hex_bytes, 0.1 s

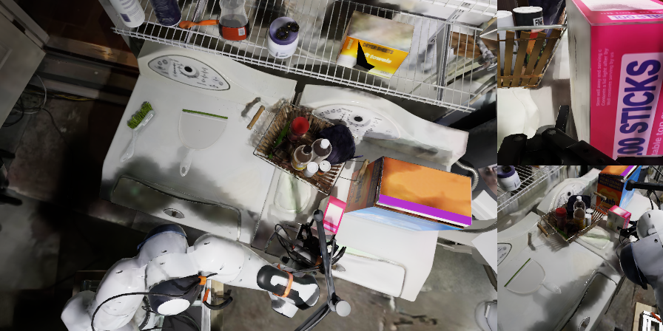R 280 1145 29, 51 23 83, 85 0 -53, 85. Camera 1210, 0 98 22, 100 0 0

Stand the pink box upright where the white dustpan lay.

80980B7F77FF80680E0C0
